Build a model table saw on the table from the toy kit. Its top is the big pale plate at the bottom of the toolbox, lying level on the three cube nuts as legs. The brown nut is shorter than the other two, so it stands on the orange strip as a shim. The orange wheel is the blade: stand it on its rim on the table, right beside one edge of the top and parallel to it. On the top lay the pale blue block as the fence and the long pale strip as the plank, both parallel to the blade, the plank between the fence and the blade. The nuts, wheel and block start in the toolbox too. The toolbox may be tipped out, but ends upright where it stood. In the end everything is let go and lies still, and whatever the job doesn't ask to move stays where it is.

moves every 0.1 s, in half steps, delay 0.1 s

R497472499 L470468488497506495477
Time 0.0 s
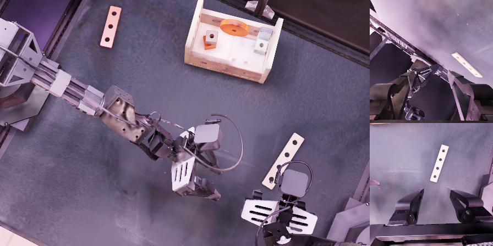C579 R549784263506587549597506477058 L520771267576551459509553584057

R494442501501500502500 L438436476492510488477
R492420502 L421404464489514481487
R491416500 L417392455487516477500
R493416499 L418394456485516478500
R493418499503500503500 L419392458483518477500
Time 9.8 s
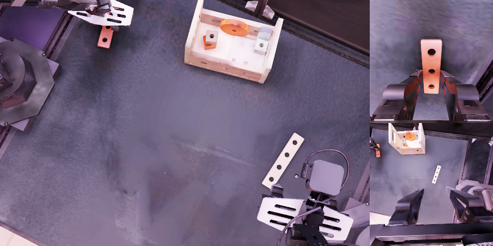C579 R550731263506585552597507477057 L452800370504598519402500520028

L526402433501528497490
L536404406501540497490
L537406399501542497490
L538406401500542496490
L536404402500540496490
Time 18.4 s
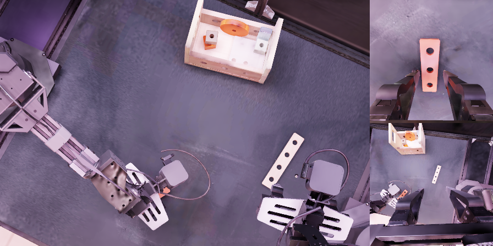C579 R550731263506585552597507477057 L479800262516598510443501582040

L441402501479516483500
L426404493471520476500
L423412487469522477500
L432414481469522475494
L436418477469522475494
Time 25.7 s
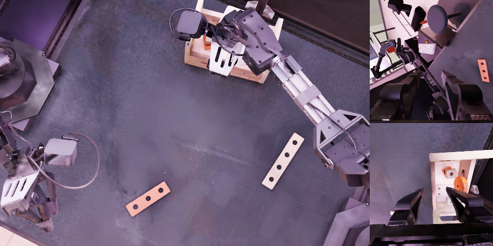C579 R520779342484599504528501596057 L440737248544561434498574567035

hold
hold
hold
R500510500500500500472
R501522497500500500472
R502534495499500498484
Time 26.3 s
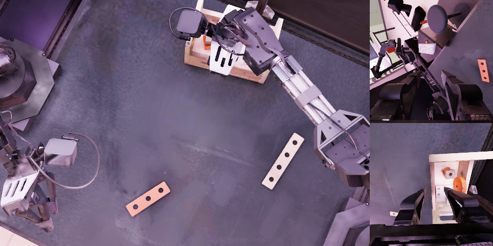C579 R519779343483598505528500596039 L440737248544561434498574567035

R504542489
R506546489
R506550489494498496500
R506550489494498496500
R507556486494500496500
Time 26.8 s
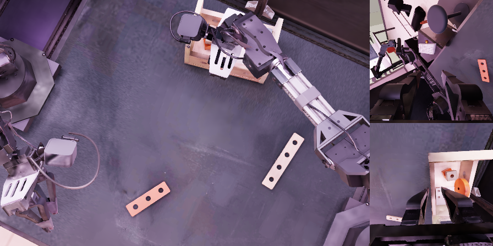C579 R519783343482598506527499596030 L440737248544561434498574567035

R508552488493500494500
R508550488493500494500
R508548488493500494500
R508544488493500494500
R508538488493500494500
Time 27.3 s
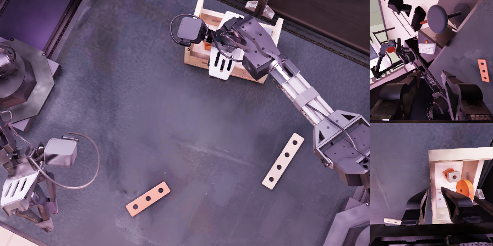C579 R519787343482598506528499596030 L440737248544561434498574567035

R506532489494500496500
R503528492
R503528492496500495469
R505526491496500495469
R506526493496500495484
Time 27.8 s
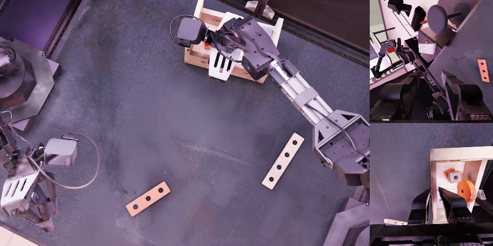C579 R519788342482598506527499596014 L440737248544561434498574567035

R504526494497500497489
R506526495497500497488
R506526493496500495488
R508522490496500495490
R511520486494500496490
R518518481496500495490
R519516476496500495490
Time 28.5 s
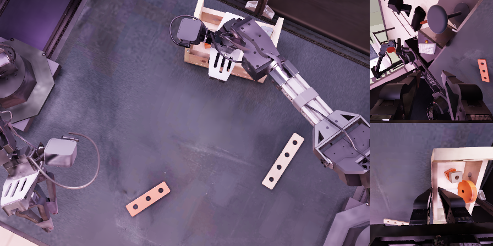C579 R519788342482598506527499596012 L440737248544561434498574567035

R528516469494500496490
R532518465494502496490
R533518462494502496490
R533518462493502494490
R536518463493502494490
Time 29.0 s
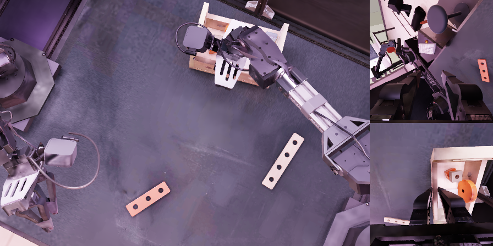C579 R522788338481598507527498596012 L440737248544561434498574567035

R531518468493502494490
R534518469494504496490
R536518468494504496490
R539518466493504494490
R539518464491504495490
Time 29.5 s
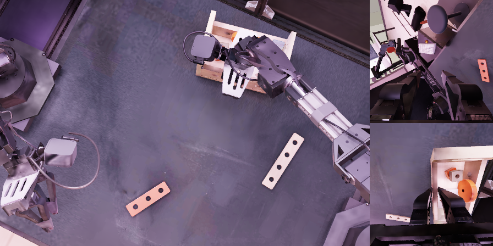C579 R527788333482598507527498596012 L440737248544561434498574567035

R539518464493504494490
R535518471494504496490
R536518472494504496490
R538518469493504494490
R541518465493504494490
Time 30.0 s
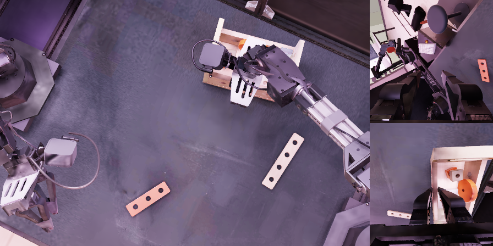C579 R531788328482598507528498596012 L440737248544561434498574567035

R541518465493504494490
R541518465493504494490
R535518471492504497490
R530520475494502496490
R524520480494504496490
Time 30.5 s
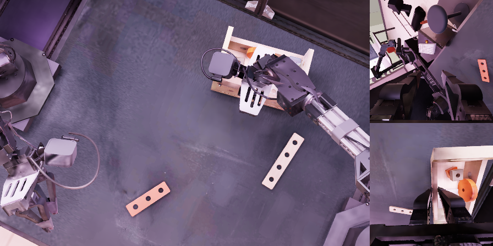C579 R536788324482598507529498596012 L440737248544561434498574567035

R523522483493504494490
R523524483491502495490
R521524484491502495490
R521524484491502495490
R518524487493504494490
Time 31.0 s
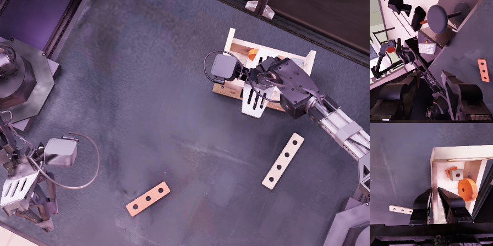C579 R536788323481598508529498596012 L440737248544561434498574567035

R515522491493504494490
R515520491493502494515
R515522491493502494515
R515522491493502494511
R511518490494502496500
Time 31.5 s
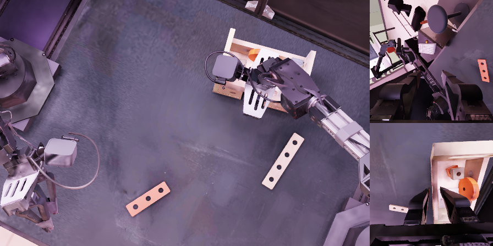C579 R538788322482598507529498596025 L440737248544561434498574567035

R508518490494502496500
R508518490494502496500
R505482496
R501448502500502500500
R496420506
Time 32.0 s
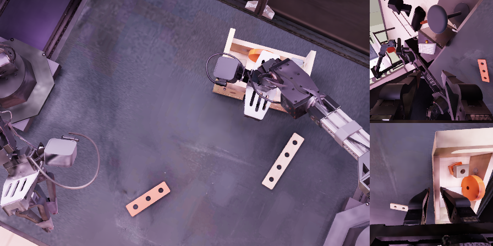C579 R539789320485599503530501595025 L440737248544561434498574567035

R492404510506500504500
R485402544504486505515
R477402579503472503515
R484434565502480504509
R491466533501492502500
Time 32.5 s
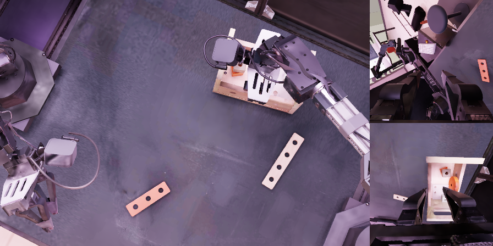C579 R538772328484599503521501598039 L440737248544561434498574567035

R492486510
R491490504
R491492504
R491492504
R492492502
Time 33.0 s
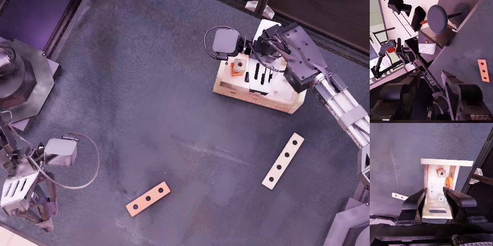C579 R538770330484599502520501598040 L440737248544561434498574567035

R494496501
R496498500
hold
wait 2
R494500511
R485506538500496500500
